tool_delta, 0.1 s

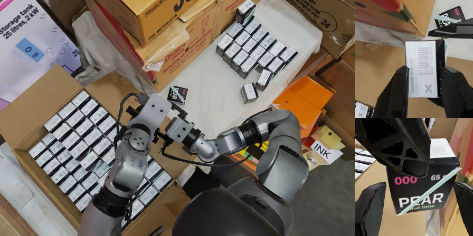R -60 701 156, -80 1 60, 60 -14 79, 57. L -70 668 149, 11 76 64, 82 29 -49, 24. Camera 854, 0 98 19, 100 0 0

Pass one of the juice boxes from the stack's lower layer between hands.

R495516457499498501501 L497498496499499501494
